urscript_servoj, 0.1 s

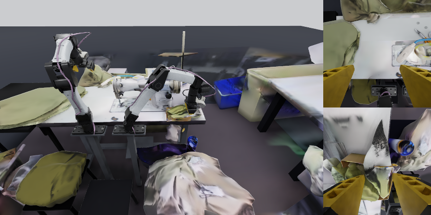R joints -74 129 111 -75 0 12, 118 -534 70, -2 6 -100, -100 -8 2, 57. L joints 12 77 97 -84 5 12, 274 175 308, 45 1 -89, -1 -100 -1, 94. Camera -680 -323 712, 79 -2 -61, -2 -100 0
servoj([-1.2841, 2.2569, 1.9303, -1.3130, 0.0066, 0.2104]) # right
rq_move(101) # right
servoj([0.2172, 1.3493, 1.6961, -1.4580, 0.0884, 0.2066]) # left
rq_move(0) # left

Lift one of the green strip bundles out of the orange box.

servoj([-1.2849, 2.2913, 1.9372, -1.2958, -0.0080, 0.1799]) # right
rq_move(104) # right
